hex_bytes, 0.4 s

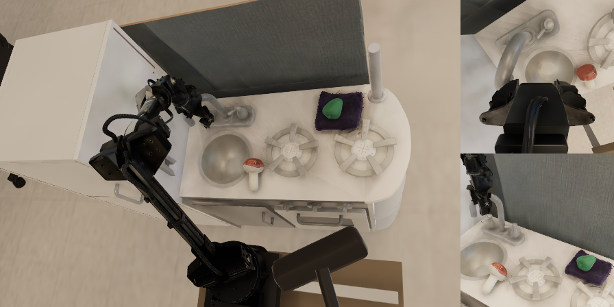R -355 693 384, -2 100 1, 83 2 -56, 52. Camera 845, -35 87 35, 93 37 0

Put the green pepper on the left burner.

AC7B518CC80B7F8743000
